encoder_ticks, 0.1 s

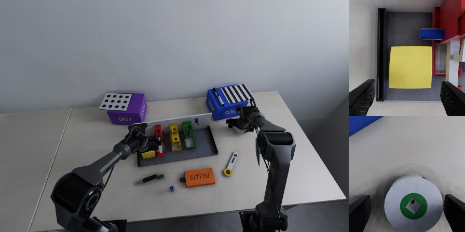R joints -5 128 -89 -4 43 17, 474 -358 17, 23 -9 -97, -33 -94 0, 82. L joints -30 97 -62 14 44 -42, 337 159 116, 35 3 -94, 9 -100 0, 75. Camera -77 17 874, 62 -1 -79, -6 -100 -3
1987,3500,1033,2001,2538,2236,82,1712,3150,1344,2207,2552,1566,75

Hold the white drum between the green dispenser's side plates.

1982,3500,1033,1998,2527,2236,84,1712,3150,1344,2207,2552,1566,76
